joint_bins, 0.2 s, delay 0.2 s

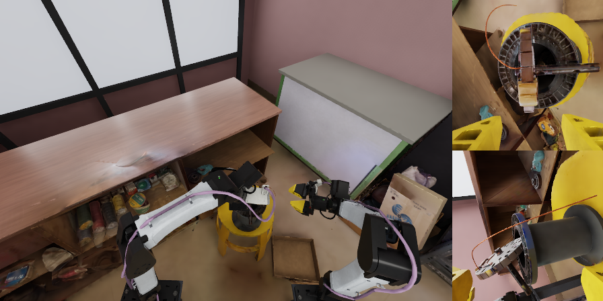R joints -15 94 45 -12 -69 32, 336 -237 195, 40 86 -32, -15 -28 -95, 85. L joints -53 102 100 -60 -7 43, 277 -23 294, 39 -30 -87, -91 1 -41, 47. Camera -79 33 940, 67 2 -74, 3 -100 0

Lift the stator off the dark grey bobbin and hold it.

128 128 128 128 128 128 226 129 135 125 138 129 129 124
